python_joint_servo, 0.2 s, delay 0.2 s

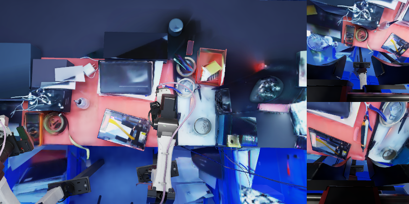R joints -16 84 79 -68 -5 -12, 273 -300 171, 30 1 -96, -5 -100 -3, 53. L joints 11 86 111 -87 5 9, 280 275 306, 47 1 -88, 2 -100 0, 87. Camera 269 -254 1273, 7 -1 -100, -18 -98 0
right.servo_j([-0.283, 1.475, 1.374, -1.180, -0.092, -0.216])
right.gripper.move(0.053)
left.servo_j([0.194, 1.504, 1.935, -1.516, 0.086, 0.155])
left.gripper.move(0.087)

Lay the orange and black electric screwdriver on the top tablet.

right.servo_j([-0.318, 1.576, 1.172, -0.876, -0.081, -0.247])
right.gripper.move(0.052)
